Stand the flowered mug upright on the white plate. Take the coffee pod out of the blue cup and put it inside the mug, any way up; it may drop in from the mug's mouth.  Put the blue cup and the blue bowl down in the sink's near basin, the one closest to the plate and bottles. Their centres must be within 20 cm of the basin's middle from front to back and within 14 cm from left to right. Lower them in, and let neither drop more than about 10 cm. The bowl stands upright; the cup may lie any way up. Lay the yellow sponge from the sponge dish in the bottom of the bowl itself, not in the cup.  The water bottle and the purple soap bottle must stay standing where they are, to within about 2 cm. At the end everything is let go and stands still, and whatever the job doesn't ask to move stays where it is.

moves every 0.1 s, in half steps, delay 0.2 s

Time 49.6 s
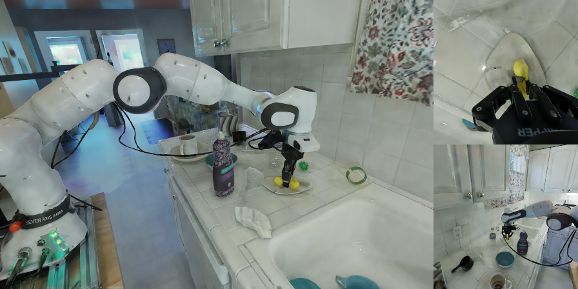C523 R555617417490599505551501586020e446519395

hold
hold
hold
hold
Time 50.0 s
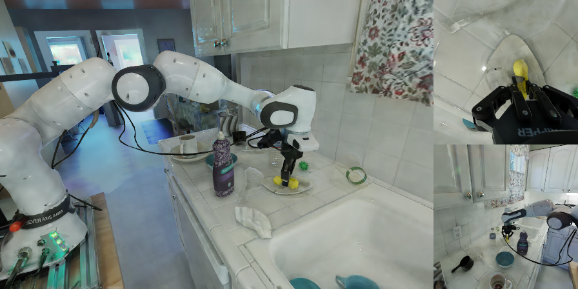C523 R555616417490599505551501586020e446518395

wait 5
R501480498
R501462498
R490440489501500498490
R476426483500500496490
R444420468502498489490
R436434467501496491490
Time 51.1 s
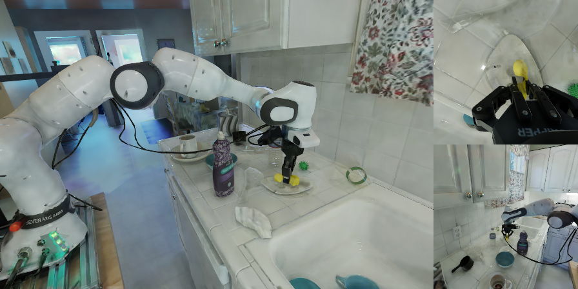C523 R556611417492600506551499586020e444513394

R401430458503492488490
R385422469502482485490
R375412482502476482490
R366398523500462481490
